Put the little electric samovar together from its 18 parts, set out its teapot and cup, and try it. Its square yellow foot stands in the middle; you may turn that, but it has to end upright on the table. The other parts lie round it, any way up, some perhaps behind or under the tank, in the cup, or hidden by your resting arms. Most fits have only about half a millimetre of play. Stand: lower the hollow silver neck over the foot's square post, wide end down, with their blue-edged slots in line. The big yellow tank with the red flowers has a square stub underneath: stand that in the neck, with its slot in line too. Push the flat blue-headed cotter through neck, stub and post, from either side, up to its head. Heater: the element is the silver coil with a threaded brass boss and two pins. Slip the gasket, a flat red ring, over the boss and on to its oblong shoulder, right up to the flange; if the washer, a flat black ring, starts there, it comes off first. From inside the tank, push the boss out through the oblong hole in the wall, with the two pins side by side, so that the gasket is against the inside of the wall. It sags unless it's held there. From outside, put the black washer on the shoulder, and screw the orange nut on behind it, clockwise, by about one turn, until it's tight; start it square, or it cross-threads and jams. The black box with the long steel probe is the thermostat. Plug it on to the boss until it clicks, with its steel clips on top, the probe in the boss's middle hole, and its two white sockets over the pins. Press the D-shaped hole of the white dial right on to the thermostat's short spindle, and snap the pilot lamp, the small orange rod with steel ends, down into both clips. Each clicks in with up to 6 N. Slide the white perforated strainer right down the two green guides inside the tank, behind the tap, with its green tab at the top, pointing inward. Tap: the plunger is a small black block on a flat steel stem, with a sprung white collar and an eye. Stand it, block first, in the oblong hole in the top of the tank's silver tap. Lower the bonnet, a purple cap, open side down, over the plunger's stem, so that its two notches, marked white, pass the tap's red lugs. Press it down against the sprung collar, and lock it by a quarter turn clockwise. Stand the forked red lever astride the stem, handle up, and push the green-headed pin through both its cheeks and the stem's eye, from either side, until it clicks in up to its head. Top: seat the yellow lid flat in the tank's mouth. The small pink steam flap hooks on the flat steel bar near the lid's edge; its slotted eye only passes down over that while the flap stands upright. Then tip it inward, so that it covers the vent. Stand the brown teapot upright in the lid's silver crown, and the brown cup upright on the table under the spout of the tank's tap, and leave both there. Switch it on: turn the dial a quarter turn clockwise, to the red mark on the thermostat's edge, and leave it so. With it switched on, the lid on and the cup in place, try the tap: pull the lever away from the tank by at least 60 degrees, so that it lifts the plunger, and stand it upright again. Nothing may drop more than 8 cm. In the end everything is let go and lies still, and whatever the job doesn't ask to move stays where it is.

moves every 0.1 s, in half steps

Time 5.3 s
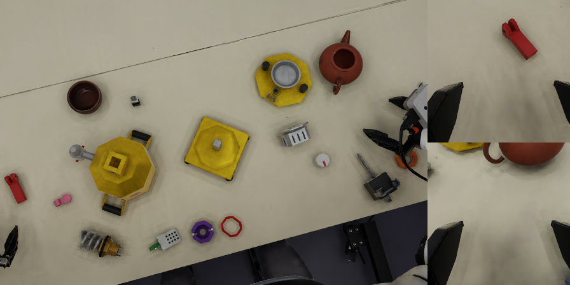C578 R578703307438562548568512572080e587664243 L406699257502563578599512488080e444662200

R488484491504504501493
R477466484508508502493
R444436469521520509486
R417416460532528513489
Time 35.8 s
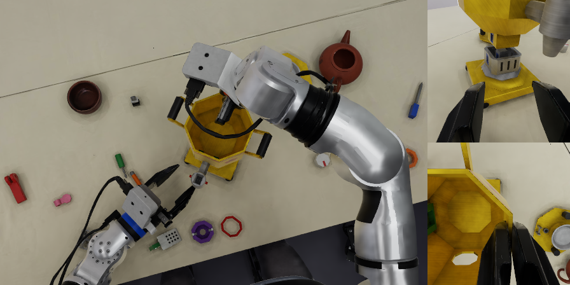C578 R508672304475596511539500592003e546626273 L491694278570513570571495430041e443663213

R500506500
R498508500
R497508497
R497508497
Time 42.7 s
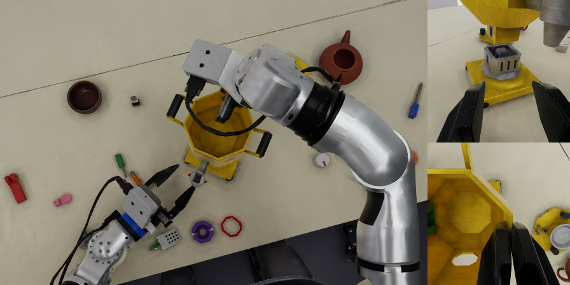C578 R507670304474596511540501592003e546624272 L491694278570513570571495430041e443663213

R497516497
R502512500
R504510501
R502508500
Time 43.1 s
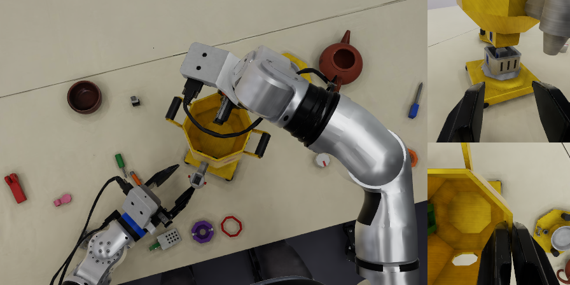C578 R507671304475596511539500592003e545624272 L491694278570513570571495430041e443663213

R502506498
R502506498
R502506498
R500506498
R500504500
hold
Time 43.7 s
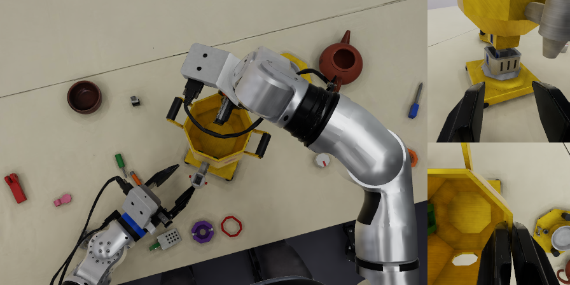C578 R507672304475596511539500592003e545625272 L491694278570513570571495430041e443663213

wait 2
R500504500
R500506500
R500508500
R498508500
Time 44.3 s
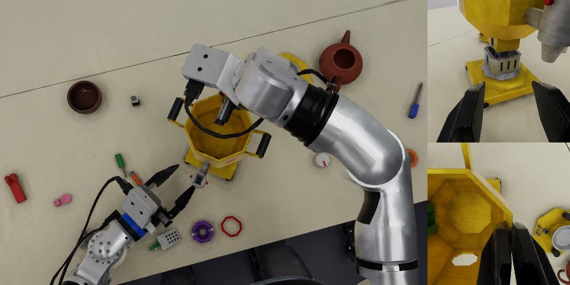C578 R508673304476596511539500592003e545625273 L491694278570513570571495430041e443663213

R496510499
R496510499
R497512497
R497516497
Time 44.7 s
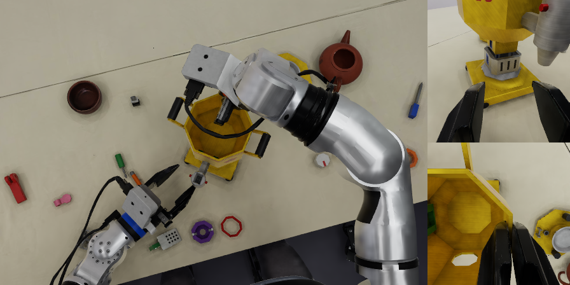C578 R507674304475596511540500592003e545626273 L491694278570513570571495430041e443663213

R500500500
R500500500500500500497
hold
hold
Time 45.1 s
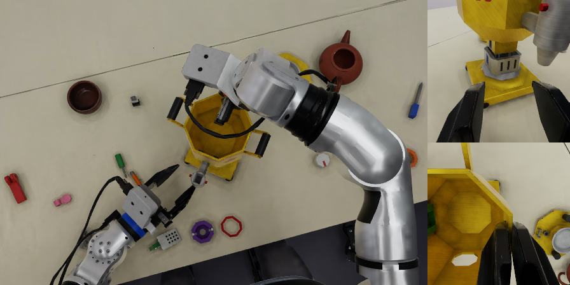C578 R507674304475596511539500592003e546626273 L491694278570513570571495430041e443663213

hold
hold
R500504498
R500504498
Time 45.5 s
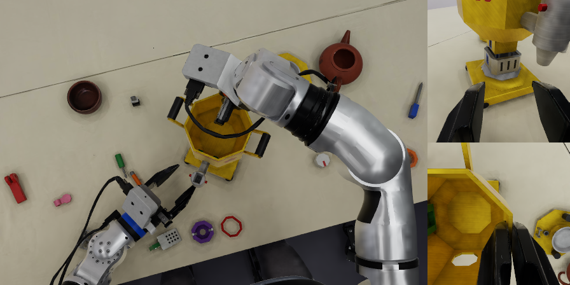C578 R507674304475596511540499592003e546626273 L491694278570513570571495430041e443663213

R500504500
R500504500
R500516500
R500520500
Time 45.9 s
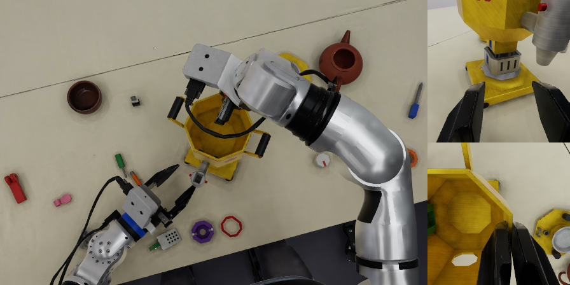C578 R508674305474596511540500592003e546626273 L491694278570513570571495430041e443663213

R498518500
R498516498
R500512498
R500510498
R500510498
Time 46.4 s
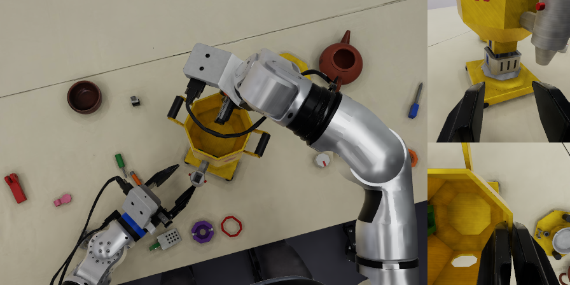C578 R507674305474596512540500591003e546627273 L491694278570513570571495430041e443663213

R500510498
R500508498
R501508496
R501508496
R500510498
R500510498
R500510498
R500510498
R500510498
R500510498
R501510496
R501510496
R500508498
R500508498
R500510498
R500510498
R500510498
R500500500500500500497
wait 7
R500492500
R500482500
R500474500
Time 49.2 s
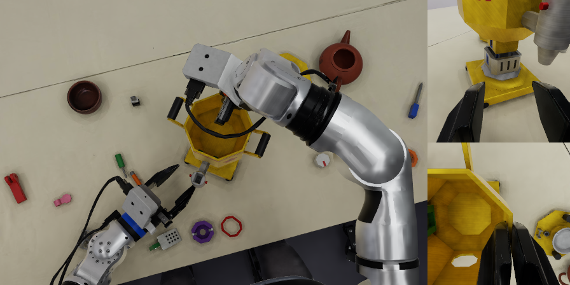C578 R507673304474596511540500592003e546626273 L491694278570513570571495430041e443663213

R500466500
R501474504
R503484505
R501488504
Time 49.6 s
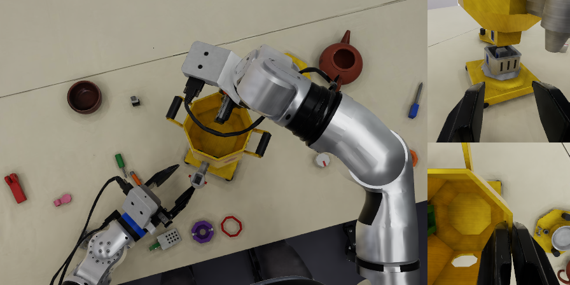C578 R507671304474596510539501592003e545624272 L491694278570513570571495430041e443663213

R501488504
R501488504
R501488506
R501490504
R501494504
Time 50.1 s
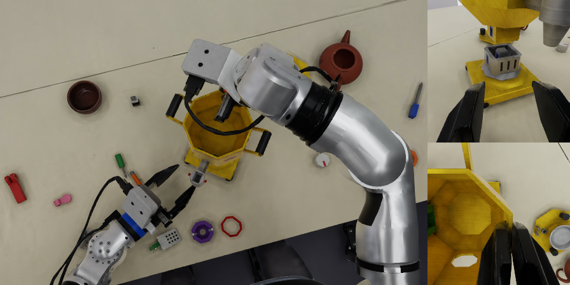C578 R507670304474596511540500592003e545624272 L491694278570513570571495430041e443663213

hold
hold
hold
hold
R498504498
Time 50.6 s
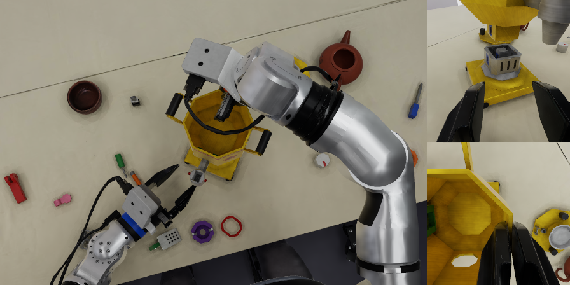C578 R507669305474596511540500592003e545624272 L491694278570513570571495430041e443663213

R497508493502496502497
R497512493
R496516491
R492510490
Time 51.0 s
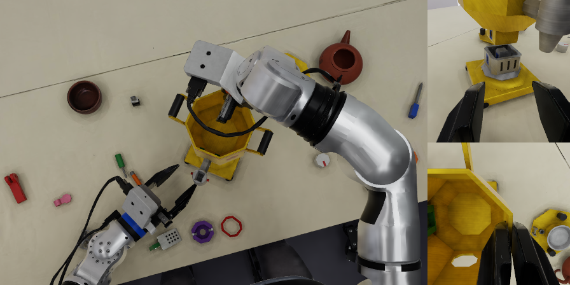C578 R508671305474596513539498592003e547625273 L491694278570513570571495430041e443663213

R494506492
R494504492
R495504493
R495504493
R495504493
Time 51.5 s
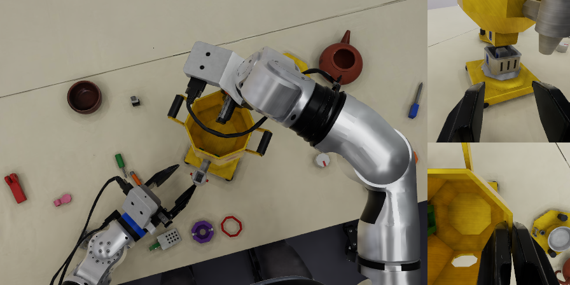C578 R508671305473596513539498592003e547625273 L491694278570513570571495430041e443663213

R495504495
R497502497
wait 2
R500504500
R500506500
R500508500
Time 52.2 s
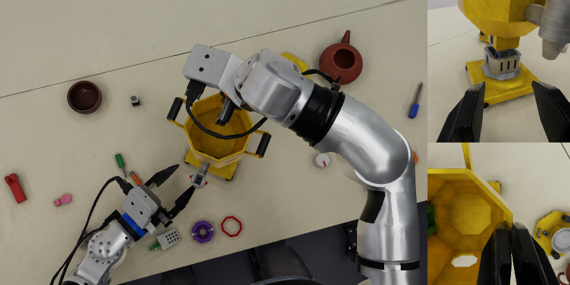C578 R507672304473596512539500592003e547626273 L491694278570513570571495430041e443663213

R500508500
R498508500
R498508500
R500508502
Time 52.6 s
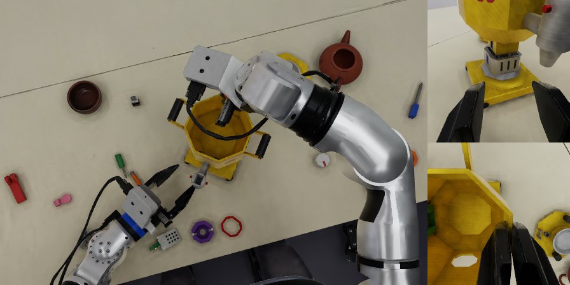C578 R507674304473596512539500592003e547627273 L491694278570513570571495430041e443663213

R498510500e500492498
R500510502e500492498
R502512500
R502510502
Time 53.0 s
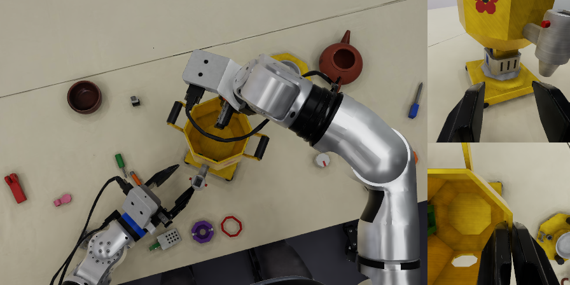C578 R507676304473596511538500592003e547626273 L491694278570513570571495430041e443663213

R502510502
R502510502
R502510502
R502510502
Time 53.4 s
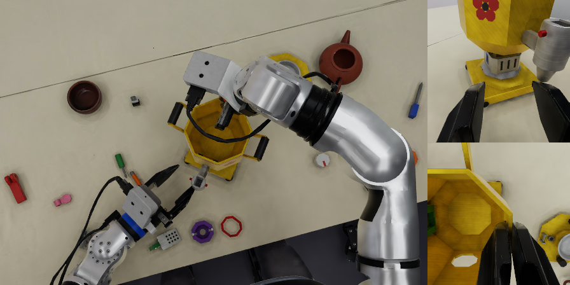C578 R507678304473596511538500592003e547628273 L491695277570513570571494430041e443663213

R502512502
R500512502 L502496500
R500512500 L502494500
R502508500 L504494501
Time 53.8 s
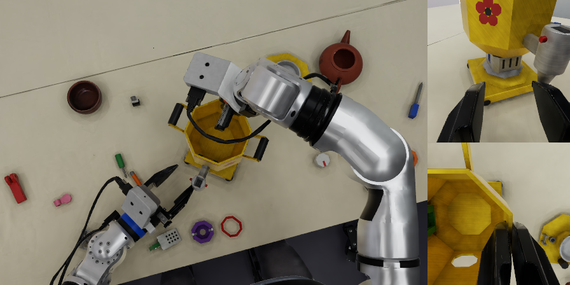C578 R507679304473595511539500592003e548628273 L490695278570514570572495430041e443663213

R500508500e498494500 L504496499
R500508500e498494500 L504496499
R502508500 L504496499
R500500500 L504496499
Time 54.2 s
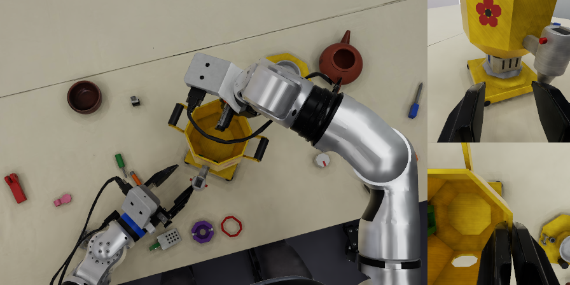C578 R507679304472595512538500592003e548627273 L490695278570513570571495430040e443663213

L504498501
L502498500
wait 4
R502500500500500500514 L494500492498506510500
R502500500500500500510 L487500487496512518500
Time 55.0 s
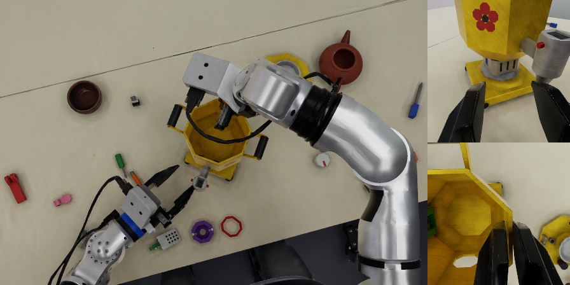C578 R507679304472595512538500592009e548627273 L490693277572514568569497428040e442660213

R506492499500500500506 L464506477492522537500
R511484498 L447514470486526552500
R521468497500502500500 L432518464484530562505
R532458493500506500500 L433518462483532564500
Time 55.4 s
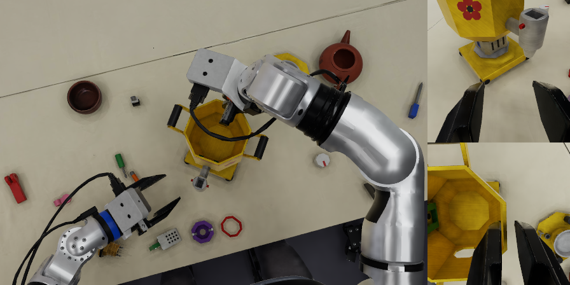C578 R509674304472595513539499592012e551625272 L483693271576540551551510415043e438649212

R566466497506518501500 L426516463485532566500
R596478501511528505500 L425516462485532566500
R621496499517538508500 L421514461485532566500
R628508494521542509500e629516449 L418512463486530569500
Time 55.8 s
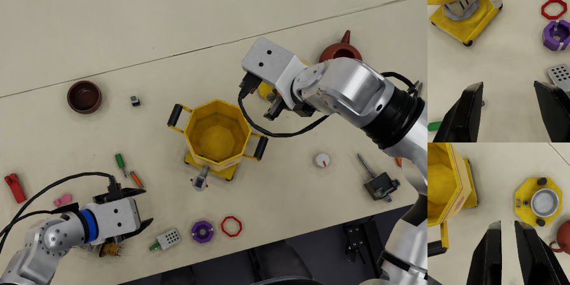C578 R529671306474593527559493580012e568625268 L473694263565570528522518404045e438639212

R629516493524548512500e623516428 L416510464486530569500
R627522494528552513500 L416510464488530569500
R627538492528556513505 L415508466488530569500
R621534499534558514505 L413506466490530570500
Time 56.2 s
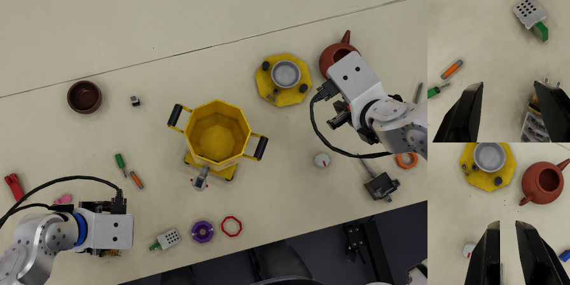C578 R556676305483585550585486552015e588627252 L461695255537592509492513401045e438634210

R619540500536560514505 L414502470491530566500
R621546499536564514500 L416500471491528566500
R617554498538566513500 L431500480494522552500
R616562496540568513500 L443498487499514541500
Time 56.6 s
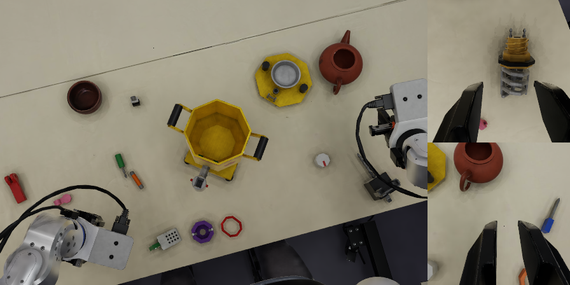C578 R578686304501572569599489510019e593627241 L451695250506600498469500405045e438631210

R603572491538570513500 L462498497501504523500
R598576485539572511500 L473498500503496513500
R576564482531560507500 L481500504503492505500
R562548481524548503500 L483500504503492503500
